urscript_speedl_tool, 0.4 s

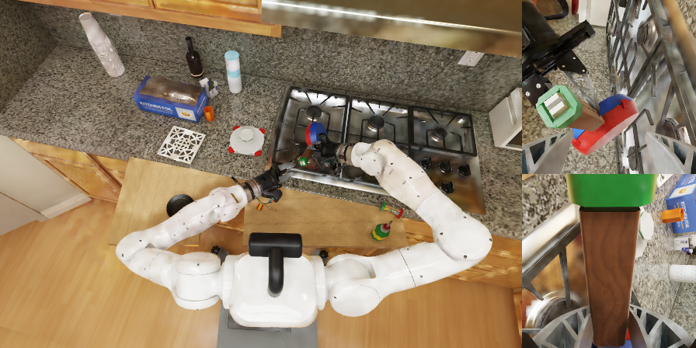R 185 943 609, -59 64 49, -39 -76 53, 22. L 102 949 528, 82 19 54, -12 98 -16, 52. Camera 1102, -1 88 47, 100 1 0

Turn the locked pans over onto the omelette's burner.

speedl(in_tool([0.026, -0.018, -0.056, -0.39, 0.33, 0.19]), a=5) # right
rq_move(255) # right
speedl(in_tool([0.040, -0.064, 0.022, 0.04, 0.03, -0.51]), a=5) # left
rq_move(103) # left
